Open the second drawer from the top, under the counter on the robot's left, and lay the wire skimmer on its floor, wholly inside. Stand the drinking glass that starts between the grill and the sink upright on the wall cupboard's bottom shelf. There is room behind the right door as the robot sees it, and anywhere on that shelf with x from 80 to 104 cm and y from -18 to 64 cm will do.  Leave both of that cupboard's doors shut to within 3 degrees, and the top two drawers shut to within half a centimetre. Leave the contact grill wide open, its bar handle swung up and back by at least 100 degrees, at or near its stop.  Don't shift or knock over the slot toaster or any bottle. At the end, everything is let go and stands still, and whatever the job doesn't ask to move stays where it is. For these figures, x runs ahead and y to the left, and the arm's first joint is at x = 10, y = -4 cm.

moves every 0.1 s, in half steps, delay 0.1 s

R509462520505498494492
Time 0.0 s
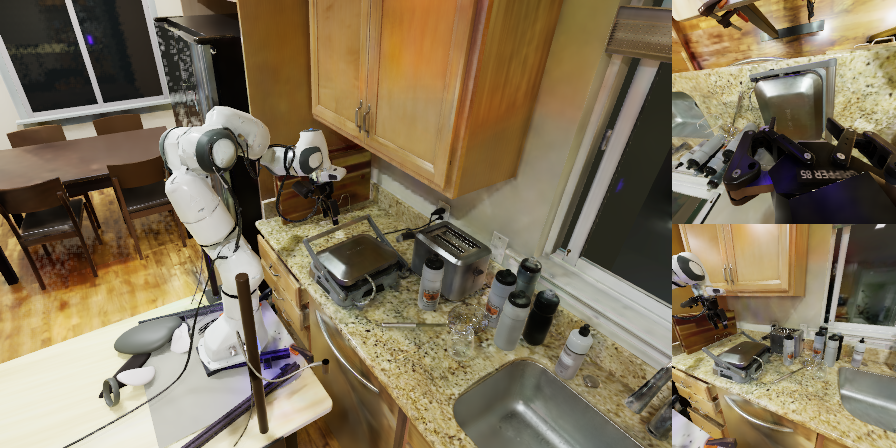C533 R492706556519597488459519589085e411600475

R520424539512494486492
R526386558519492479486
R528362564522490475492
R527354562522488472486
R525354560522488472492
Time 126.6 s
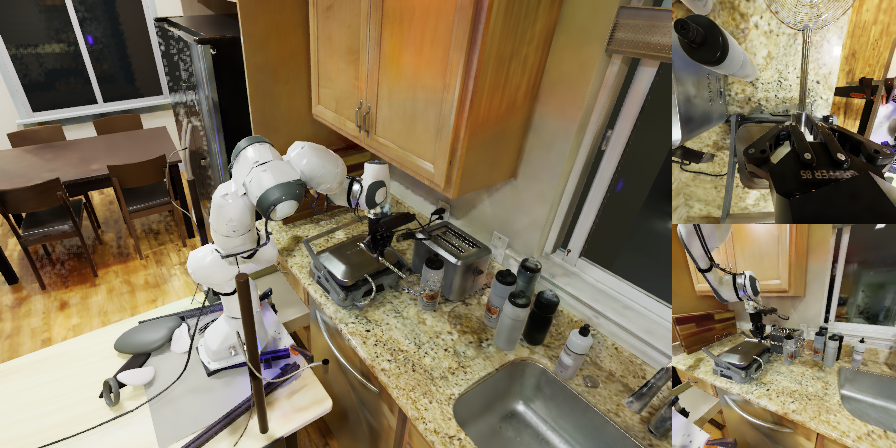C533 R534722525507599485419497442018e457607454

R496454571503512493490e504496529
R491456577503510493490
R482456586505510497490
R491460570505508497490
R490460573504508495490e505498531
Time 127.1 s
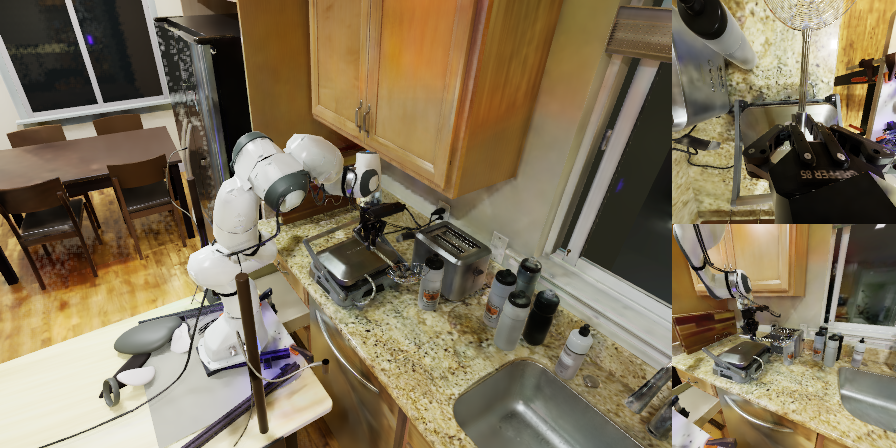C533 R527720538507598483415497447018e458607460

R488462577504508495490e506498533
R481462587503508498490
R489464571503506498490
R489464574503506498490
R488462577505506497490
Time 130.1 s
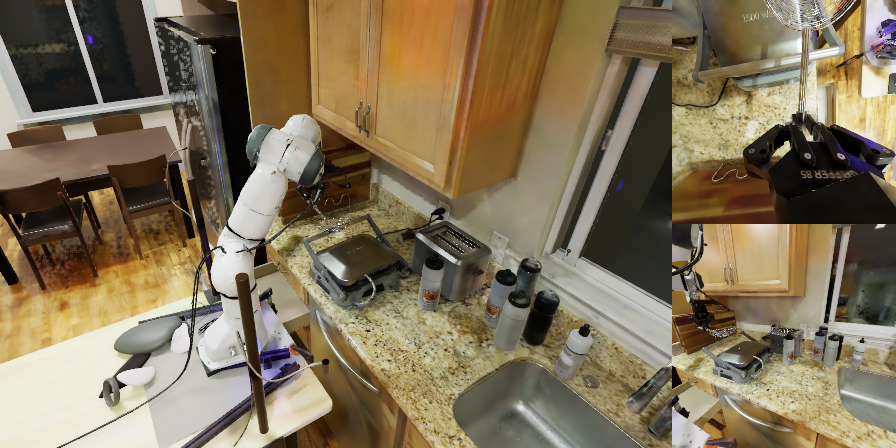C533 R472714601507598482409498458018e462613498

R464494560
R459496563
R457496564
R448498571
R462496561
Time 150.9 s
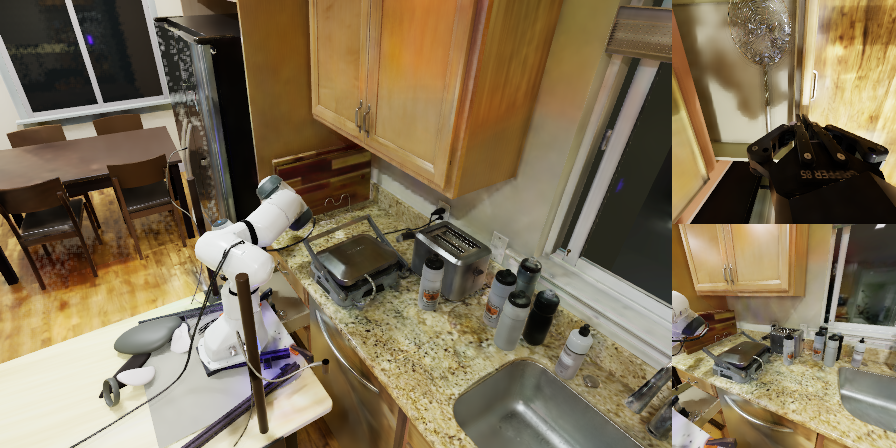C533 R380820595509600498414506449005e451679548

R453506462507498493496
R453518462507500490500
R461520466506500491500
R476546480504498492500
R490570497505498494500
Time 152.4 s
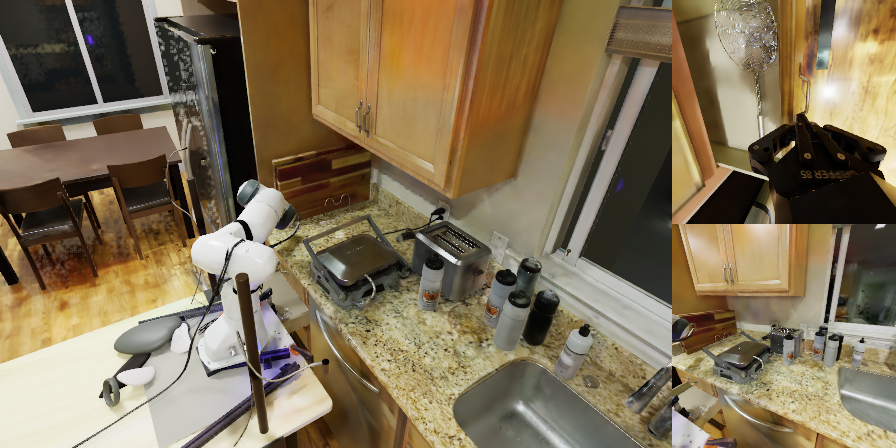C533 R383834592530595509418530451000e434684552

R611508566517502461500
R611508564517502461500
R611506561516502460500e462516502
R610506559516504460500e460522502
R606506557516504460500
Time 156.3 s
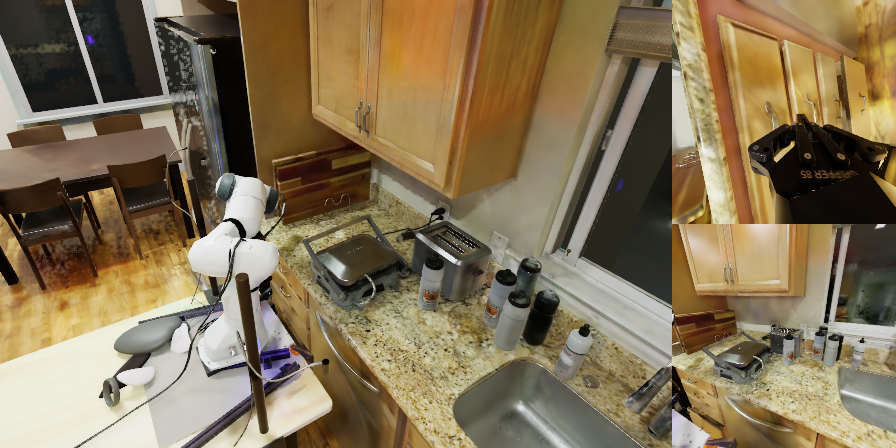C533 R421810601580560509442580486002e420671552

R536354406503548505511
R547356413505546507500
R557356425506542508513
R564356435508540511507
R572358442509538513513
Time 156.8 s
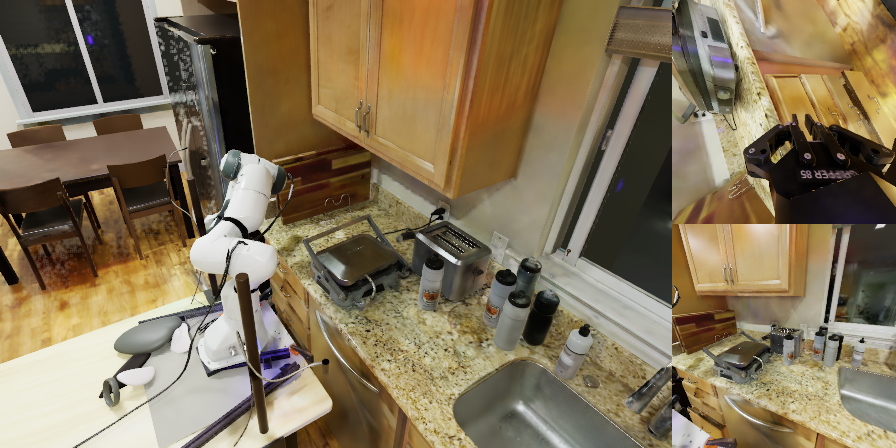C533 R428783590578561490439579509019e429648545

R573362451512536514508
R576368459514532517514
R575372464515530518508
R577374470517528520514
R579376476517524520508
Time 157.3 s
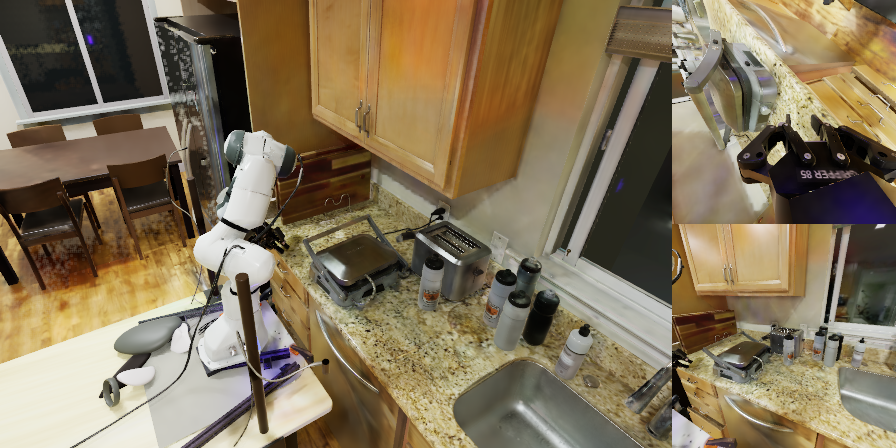C533 R445757585571567479441573533039e438625529

R582376481515522521513
R584376484515520521507
R587380488517520520507
R588382489517520520500
R592390489517520520500
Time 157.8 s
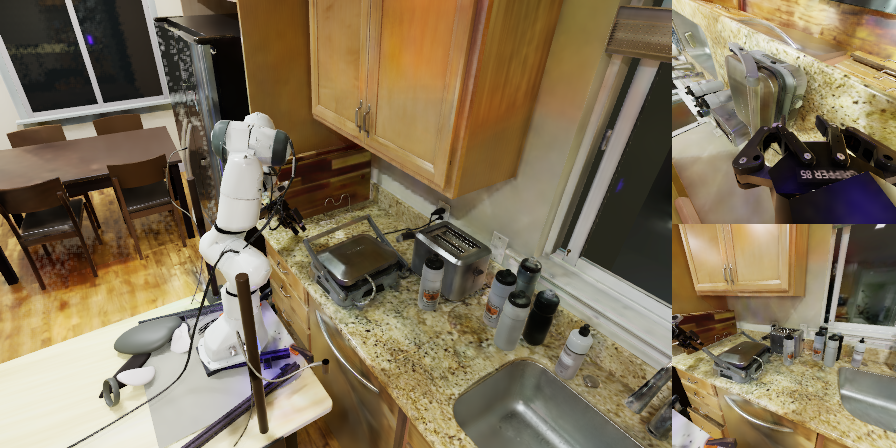C533 R465731583559577477444560557055e436607506

R598396490517520520500
R585432489513514518500
R565466491508506514500
R541496493504500512500
R524514495501498512500
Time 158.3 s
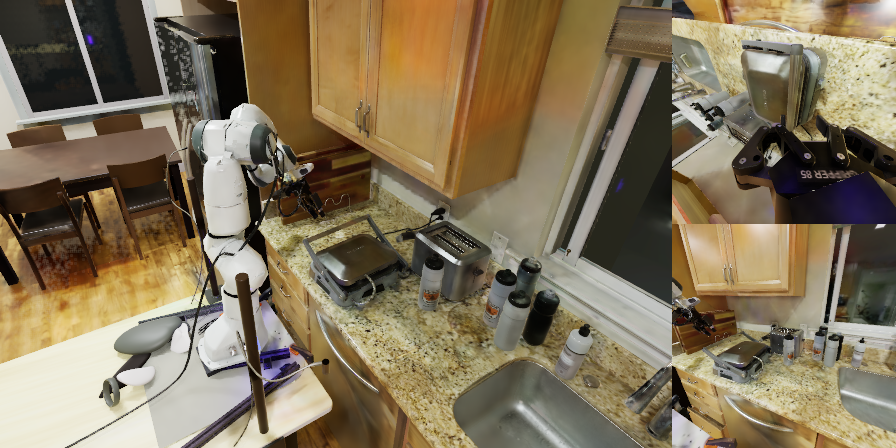C533 R481716581552582478449551570055e430602493

R516518498499498513500
R513516501499496513500
R514514502499496513500
R514512502498496511500
R514512502498496511500
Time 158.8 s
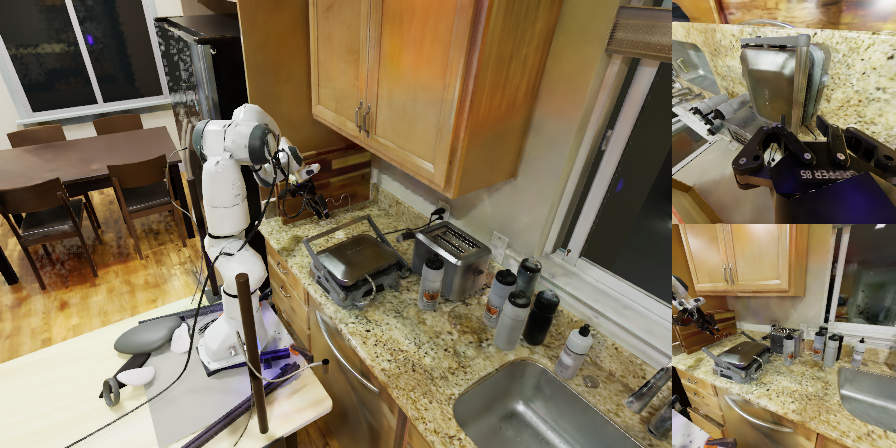C533 R486716580550584479451548573055e430602493

R510512503498494511500
R503512505498492511500
R499512506497492510500
R496510505497492510500
R496510505497492510500
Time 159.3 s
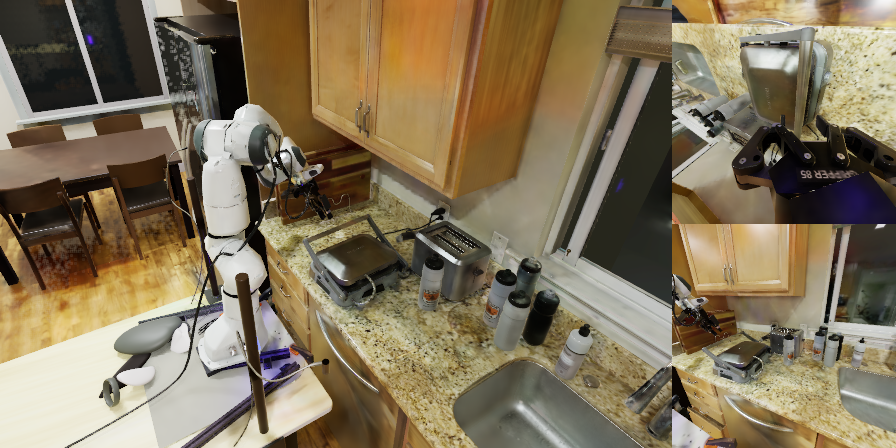C533 R488716580549584479451547574055e431602492

R496512505497492510500
R498510504496492508500
R497508502496494505500
R495508503
R495506506
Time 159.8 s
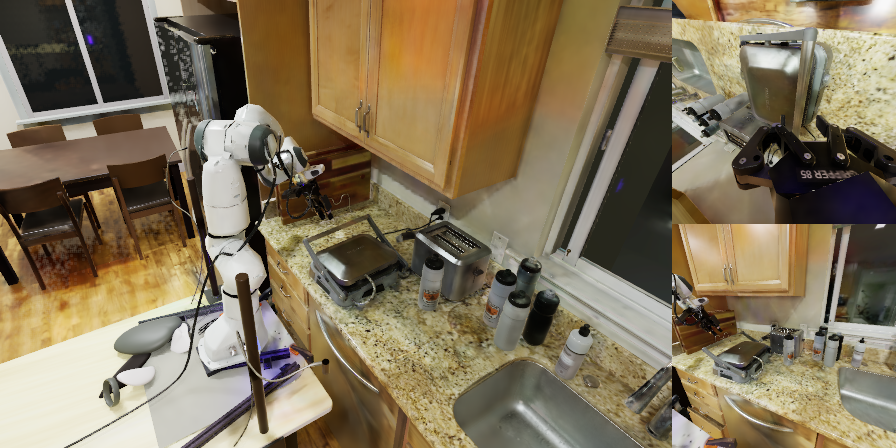C533 R488717580547586479447546571055e431602492

R496506505
R498506504
R501504504
R502502503
R502500503
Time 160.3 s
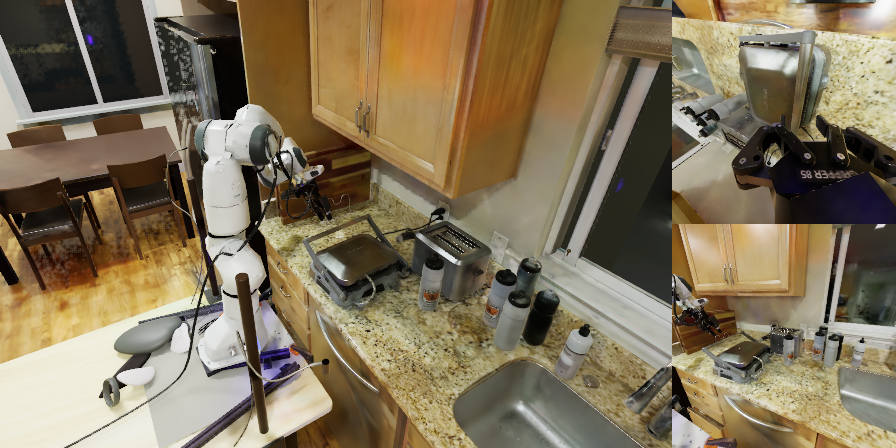C533 R487718580547586479447546571055e431602493

R502498503
R502496506
R502496506
R501498504
hold
hold
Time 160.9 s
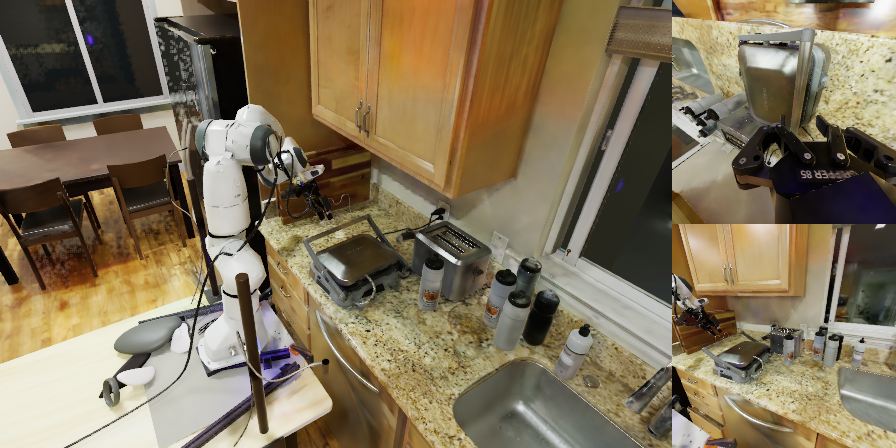C533 R487718581547586480447546571055e432602493

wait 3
R513522494
R524540488
R531550488500502497500
R535554487
R532552487
R526544489
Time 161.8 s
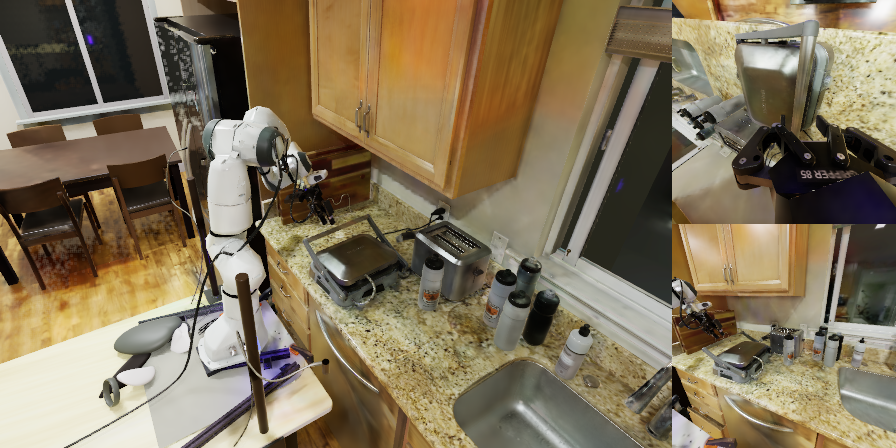C533 R490723579546586478447546571055e436603495

R522536489
R516522491
R513518491
R513516491501498494500
R515518490501498494500
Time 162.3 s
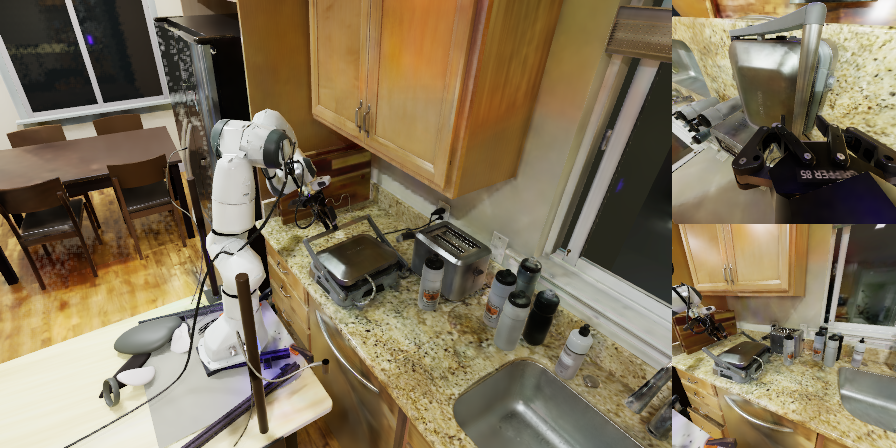C533 R493729579545586478447546571055e440605498

R516522488
R516522488
R513518491
R510512493
R508506494
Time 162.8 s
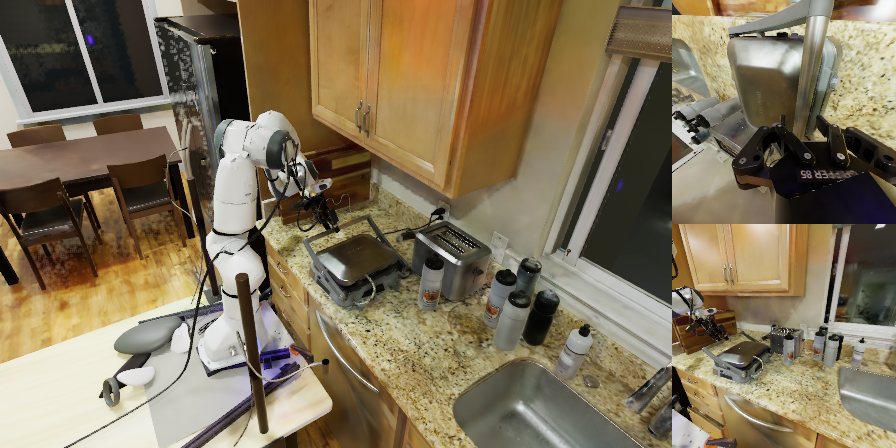C533 R495731578546586477447547571055e442605499

R507504495
R508502494504498495500
R508502494504498495500
R504504492
R501502492
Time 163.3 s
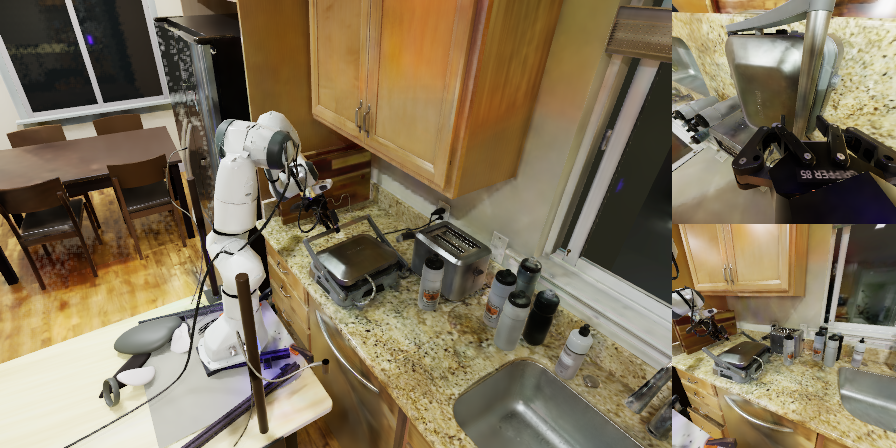C533 R495732578547586478447547571055e442605499

R501498494
R500494497
R500492497
R500492497
R500494497
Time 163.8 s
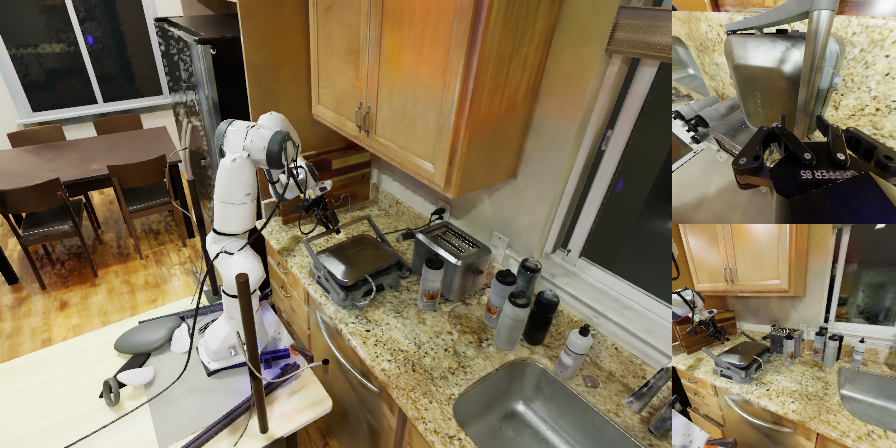C533 R495733577548585479448547571055e442605498

hold
hold
hold
R498502501498500501460
R498502501498500501460
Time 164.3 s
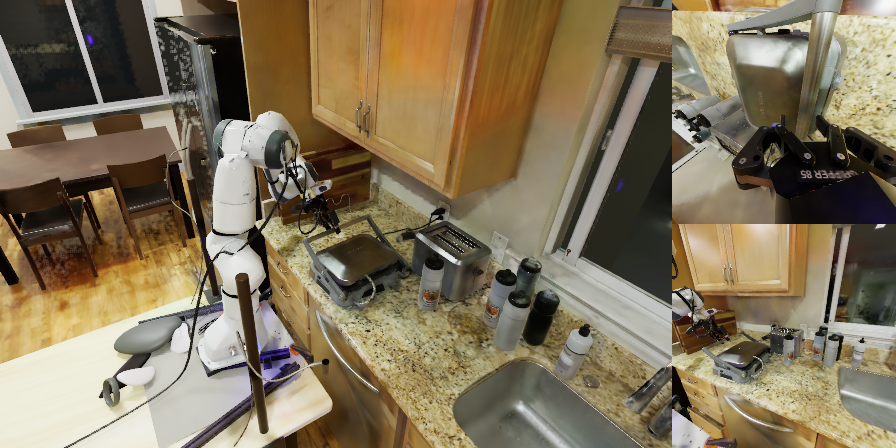C533 R496732577548585479448547571054e441605498

R498502501498500501460
R498502501498500501460
R498502501498500501466
R498502501498502501475
R502500499498502501478
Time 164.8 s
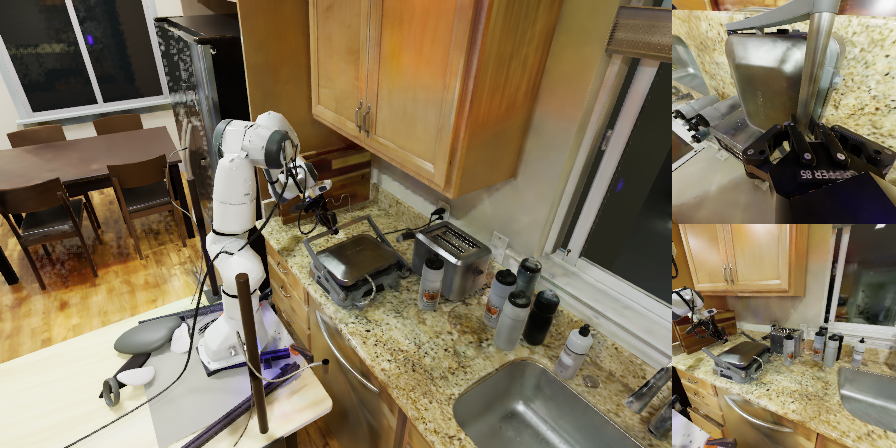C533 R495732577548585479448547571022e441605498

R502500499498502501478
R502500499498502501478
hold
hold
hold
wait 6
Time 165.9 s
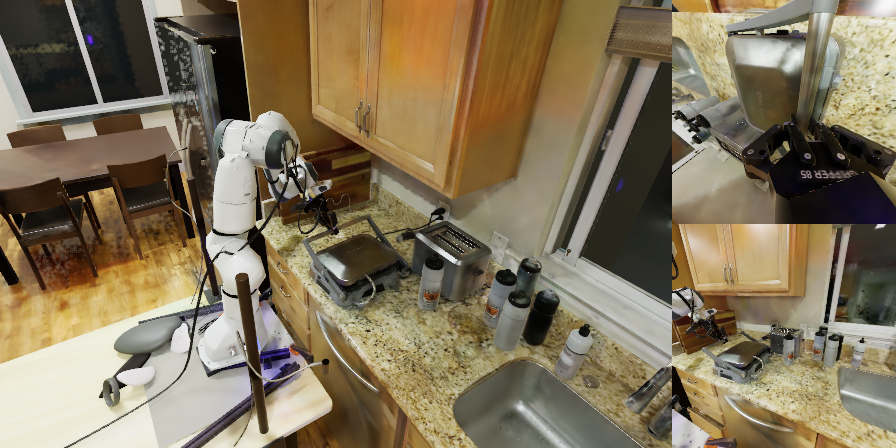C533 R495732577548585479448547571022e441605498

R506478491505500504490
R511458485510498507490
R519432472515498511490
R528408460520496511490
R543382443526496509490
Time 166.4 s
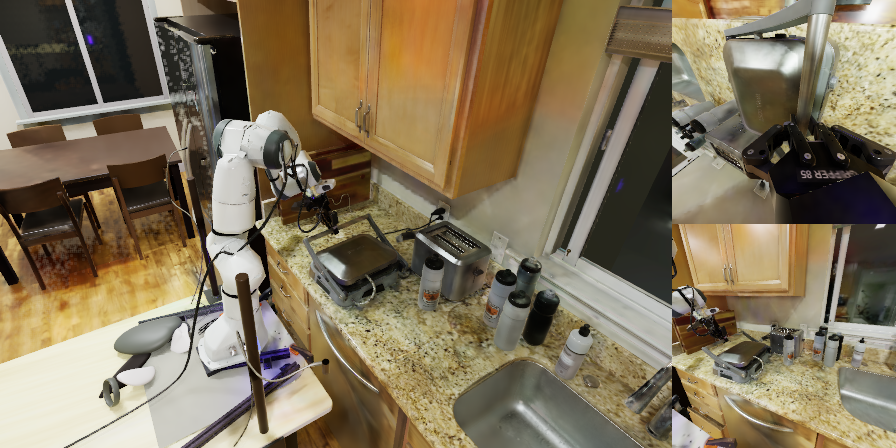C533 R495730577540589480446541574022e440604496

R555364429528496505490
R548384437522494497490
R557384425523494494490
R564386418524496495490
R572388405527496500490
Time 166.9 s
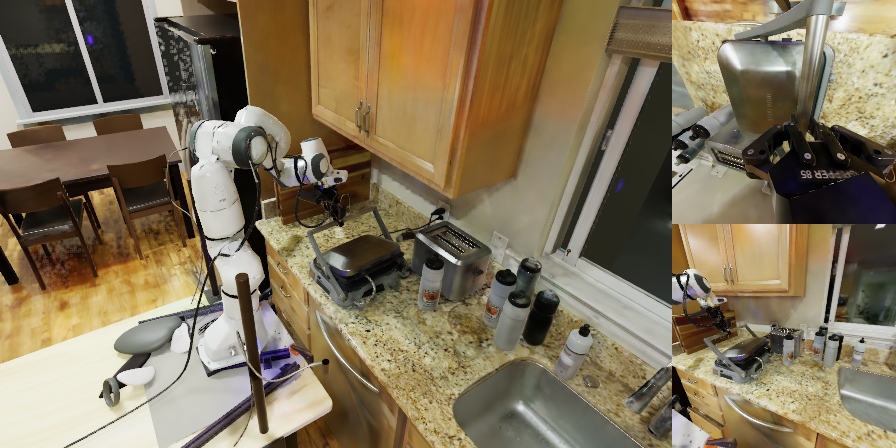C533 R500716570529595492443524578022e427600484

R581386394528496502490
R568412413522496497490
R567426414521498495490
R564438418519498496490
R559446421518498497490
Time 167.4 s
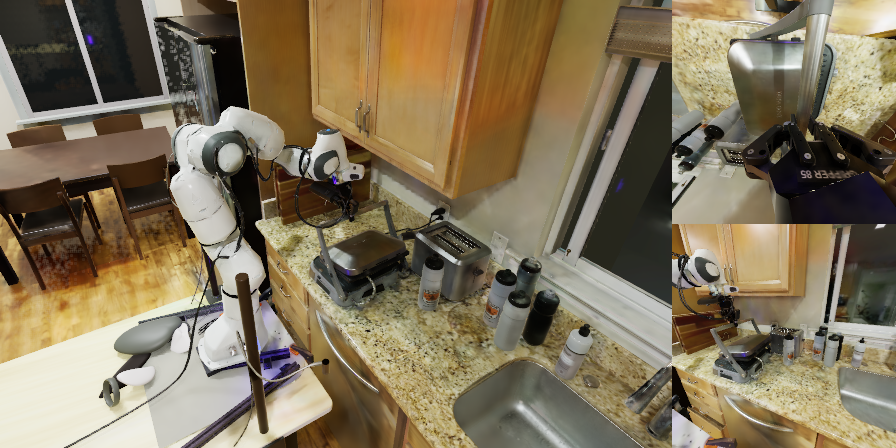C533 R510702558520598506441507581022e418599473

R567450414518498497490
R572452405517500500490
R570458409517500500490
R571466406517500500490
R571472406516500501490
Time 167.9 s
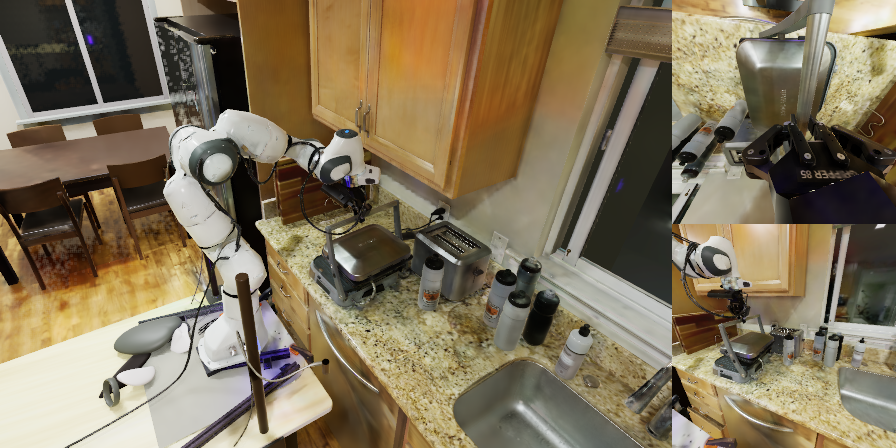C533 R519695546514597518441493581022e416599466

R567478414514500502490
R565486412513500505490
R567492414515500507490
R561496420515498507490
R561502420513498508490
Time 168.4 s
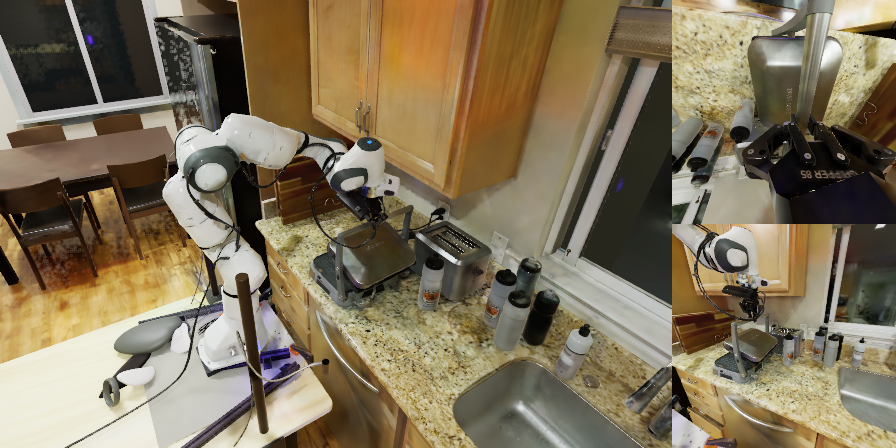C533 R529692531509595530443480580022e419599463

R563508419513498508490e538498515
R557510425511498509490e540498518
R561518420511500509490
R567524414511500509490
R563526416510500507490
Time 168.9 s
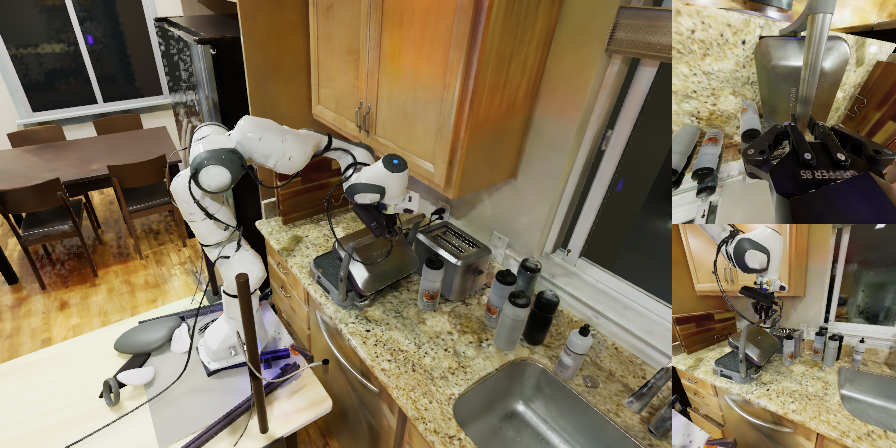C533 R538694518500591542445465576021e427599464

R565534415510500507490
R565538415511500509490
R557534428507500507490
R552536434505500507490
R546534441503500505490
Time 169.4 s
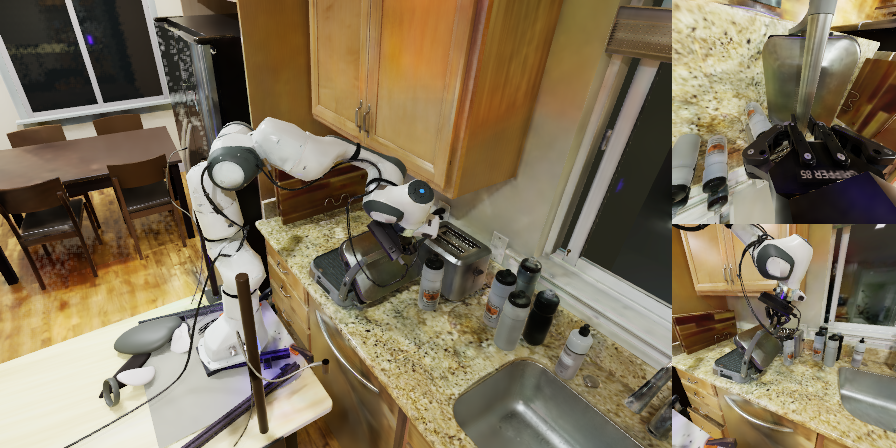C533 R547700507494586552448453571022e438600468

R535526456
R533526460502500503490
R531524464
R527522466502500503490
R524518471
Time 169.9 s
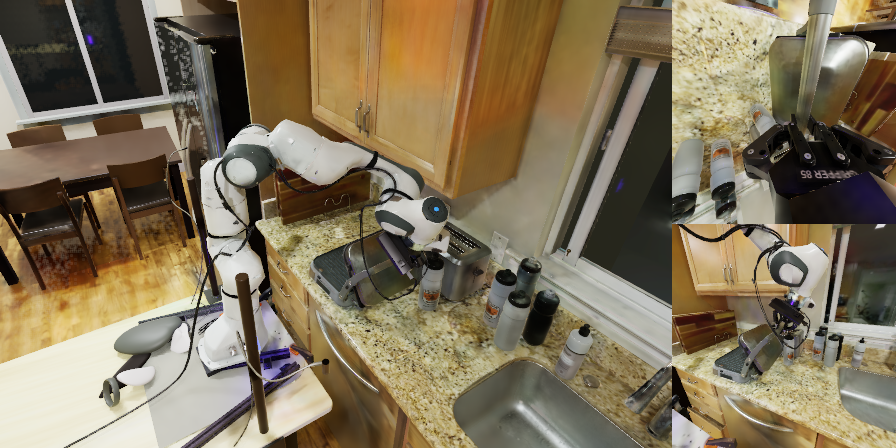C533 R551704502492583555449449569022e445601472

R522516475
R520514476501500502490
R519514479
R518514477501502502490
R520514476
